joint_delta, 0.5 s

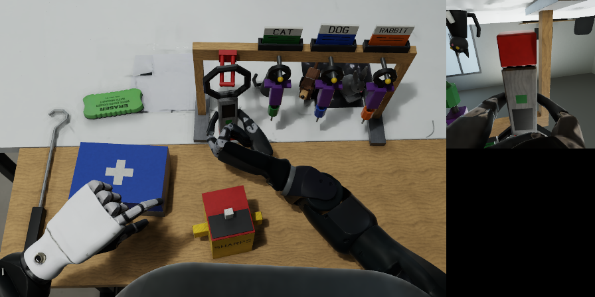R joints -45 -13 49 34 -136 22 -35, 555 45 110, 97 22 7, -23 97 6, 33, tips 7 103 158, 6 157 175, 0 109 113, -18 110 112, -34 114 112. L joints -14 63 -34 -38 46 4 19, 323 146 211, 41 -73 -55, 29 -46 84, 48, tips 15 84 168, 17 153 175, 13 100 115, 31 105 113, 47 106 109. Camera 103 25 872, 45 3 -89, 7 -100 0

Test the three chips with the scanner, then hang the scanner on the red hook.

R512514456506468487476522t500495502i499508500 L500500500500500500500506t500501500i500499500
